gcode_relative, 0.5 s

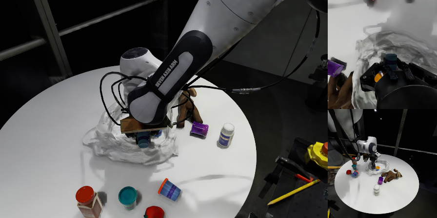R 632 110 25, 0 0 -100, 68 74 0, 42. Camera 254 444 608, 49 -58 -65, -77 -64 0

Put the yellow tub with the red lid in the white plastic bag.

G91 G1 X-2.1 Y0.7 Z25.5 A-0.1 B0.2 C0.8 S54.5
